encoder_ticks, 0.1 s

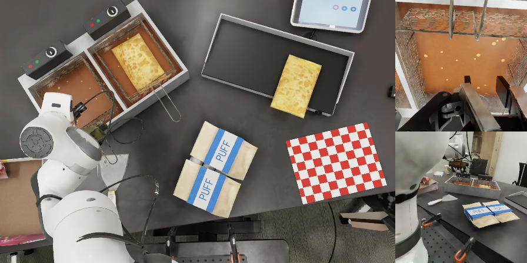R joints 28 37 8 -100 -18 162 10, 629 447 165, 36 24 -90, -61 80 -3, 37. Camera 451 -1 1072, 13 5 -99, 1 -100 -5
2362,2472,2134,912,1847,3888,2167,37

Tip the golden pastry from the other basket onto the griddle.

2319,2464,2150,909,1860,3877,2128,36
